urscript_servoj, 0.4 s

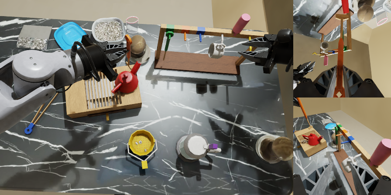R joints 13 -19 -26 -72 68 6 60, 509 -301 292, 40 71 -57, 87 -50 0, 32. L joints 31 -25 -25 -116 104 -28 5, 476 48 316, 54 -72 -44, 79 61 -1, 10. Camera 164 3 854, 30 -3 -95, 3 -100 4
servoj([0.2245, -0.3316, -0.4593, -1.2545, 1.1955, 0.1075, 1.0417]) # right
rq_move(158) # right
servoj([0.5325, -0.4412, -0.4290, -2.0307, 1.8206, -0.4957, 0.0822]) # left
rq_move(224) # left

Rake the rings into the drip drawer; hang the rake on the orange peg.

rq_move(156) # right
servoj([0.5492, -0.6860, -0.4445, -2.1051, 1.6399, -0.5719, -0.4917]) # left
rq_move(255) # left
